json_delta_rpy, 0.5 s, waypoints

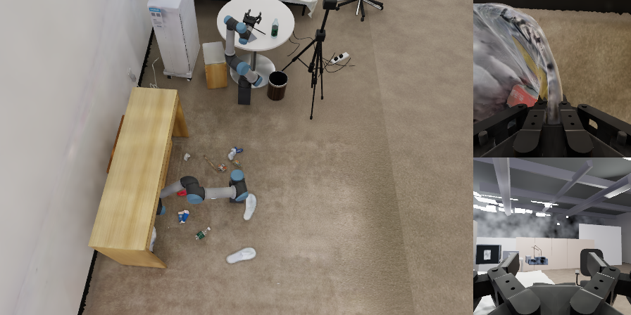R -67 -614 1212, -30 -91 30, -95 32 2, 85. L 844 1004 278, 46 16 -87, 15 -98 -10, 6. Camera -81 1750 3136, 3 -45 -89, -100 -7 0

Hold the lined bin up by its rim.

{"right": {"position": {"x": 0.1, "y": 0.1, "z": 0.2}, "rotation": {"roll": 0.0, "pitch": 0.0, "yaw": 0.1}}, "left": {"position": {"x": 0.7, "y": 17.2, "z": -11.2}, "rotation": {"roll": -0.3, "pitch": 0.4, "yaw": 2.0}, "grip": 0.00}}
